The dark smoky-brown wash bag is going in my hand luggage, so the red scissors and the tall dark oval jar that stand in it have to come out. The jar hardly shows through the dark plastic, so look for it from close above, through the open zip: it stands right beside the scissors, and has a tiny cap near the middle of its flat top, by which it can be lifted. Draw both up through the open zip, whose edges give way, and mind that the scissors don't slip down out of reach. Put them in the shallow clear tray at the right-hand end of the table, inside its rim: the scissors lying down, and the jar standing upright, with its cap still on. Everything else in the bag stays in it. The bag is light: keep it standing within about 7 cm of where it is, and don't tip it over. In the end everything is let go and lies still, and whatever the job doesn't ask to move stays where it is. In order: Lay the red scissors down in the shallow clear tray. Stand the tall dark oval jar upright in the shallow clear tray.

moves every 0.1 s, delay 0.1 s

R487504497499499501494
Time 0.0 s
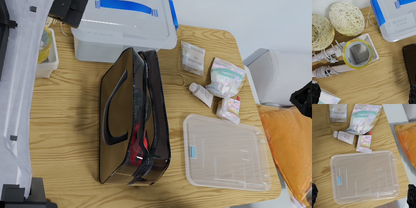C556 R628600317508586551599499487094 L494602340507588548598502482094

R473508494498498502494
R462512491497498503487
R459511487498500504491
R463509486498502504495
R464510487498503504490
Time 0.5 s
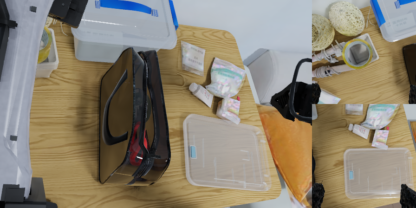C556 R615604316501588548600502495080 L494602340507588548598502482094

R464511488497504503490
R465513488497504503495
R465512489498504503490
R467512489498505504490
R466510490499505504494
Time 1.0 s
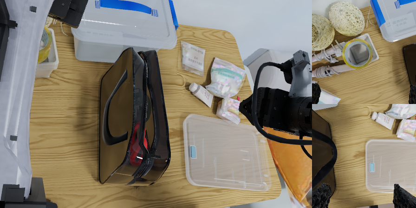C556 R597609312494590543600507500064 L494602340507588548598502482094

R466511491499505504493
R466511491499505504493
R467512492498505503500
R466512493498505503493
R465514494498504503493
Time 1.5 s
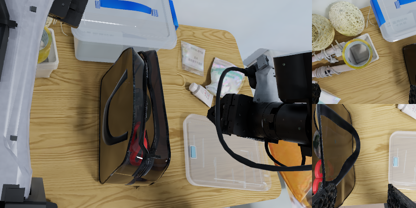C556 R582613308488591540599512503054 L494602340507588548598502482094

R464517495497504503500
R465518496497504503493
R467516497497504503493
R471514498498504502500
R476512498499504501500
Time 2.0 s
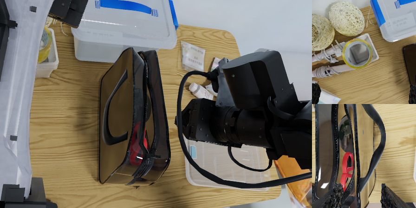C556 R566618304482592535598518505042 L494602340507588548598502482094

R486509500499504500500
R490508500500504500495
R492508501500504499495
R491508500499502499500
R492509500
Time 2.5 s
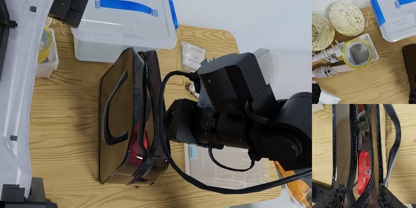C556 R557621303479592534598521504037 L494602340507588548598502482094

R493508500
R493507499
R493507500500502499500
R495507501
R498506501
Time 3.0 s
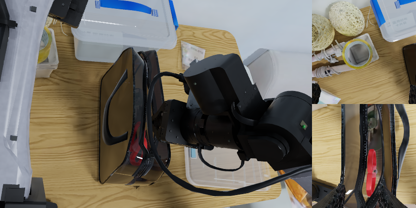C556 R553622302478592533597523504037 L494602340507588548598502482094

R500506501
R502506501500502497500
R503506502500502497500
R503506501500501497500
R503506501500501497500
R503505501500501497500
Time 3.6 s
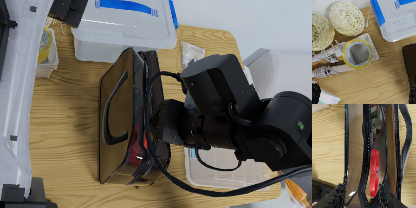C556 R552623302477592533597523503037 L494602340507588548598502482094

R502503501
R501501501
R501501500
hold
hold
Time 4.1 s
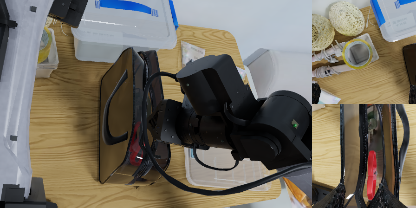C556 R553624303480592533598521502037 L494602340507588548598502482094

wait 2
R499506497498501498500
R497513495496501497500
R497519496494501495500
R500523497494501494500
R501523498494500494500
R501523498494500494500
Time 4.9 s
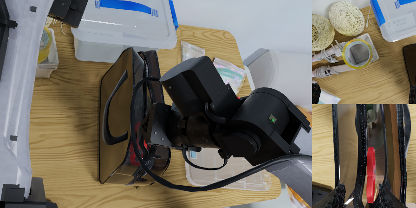C556 R552630302485595528599515501037 L494602340507588548598502482094

R500524499493499494500
R499524499492499494500
R500519499494499495500
R499516498494499497500
R500514498495499497500
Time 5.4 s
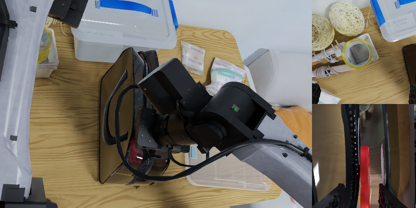C556 R552639302494598521600506500037 L494602340507588548598502482094

R500514498494499497500
R500511497495499498500
R500510497495499499494
R500509496495498499494
R499511496495498499500
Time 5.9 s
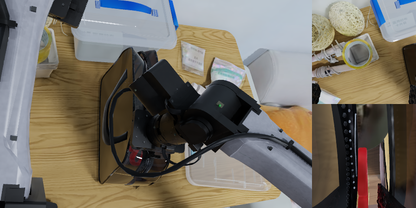C556 R552643302497598518600503500033 L494602340507588548598502482094

R499512496495498498500
R500511496495498499500
R499508497495499500489
R499506497496499500489
R499504497496499501494
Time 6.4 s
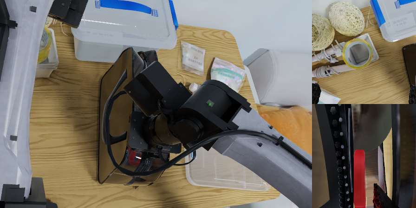C556 R552646302500599516600500500026 L494602340507588548598502482094

R499502497496499501500
R500502496496499501500
R500502496496499501500
R500502496497499500500
R501501497
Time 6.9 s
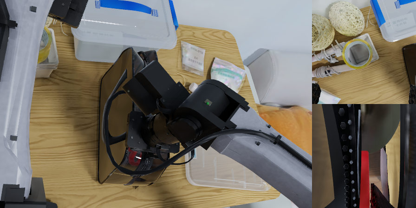C556 R551646302498599515600502500021 L494602340507588548598502482094

R501501498498499499480
R502500498499499500480
R502499499499500500494
R501499499500500500495
R501499499500500499495
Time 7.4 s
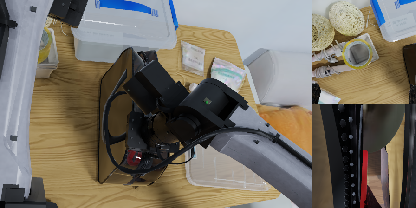C556 R551647301498599513600502501006 L494602340507588548598502482094

R501499499500500499495
hold
hold
hold
hold
